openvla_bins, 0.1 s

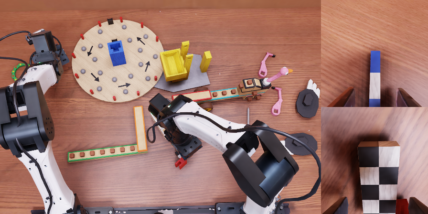R 76 131 866, 14 50 86, 59 65 -48, 52. L -394 -186 979, -36 -35 87, 87 -47 17, 36. Camera 895, 1 -33 -95

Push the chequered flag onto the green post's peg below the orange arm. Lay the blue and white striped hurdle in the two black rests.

128 129 130 128 128 128 149 127 127 130 128 128 128 101
